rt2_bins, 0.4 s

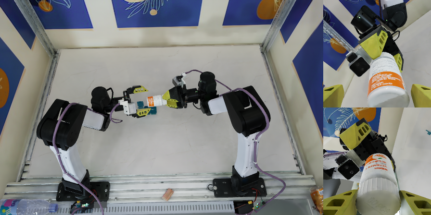R 328 -23 150, -13 99 -3, 13 -1 -99, 40. L 320 48 164, 14 -99 -1, -75 -10 -65, 69. Camera -178 -11 956, 50 0 -86, -2 -100 -2

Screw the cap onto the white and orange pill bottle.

0 139 94 122 78 111 136 255 138 153 107 159 169 138 81
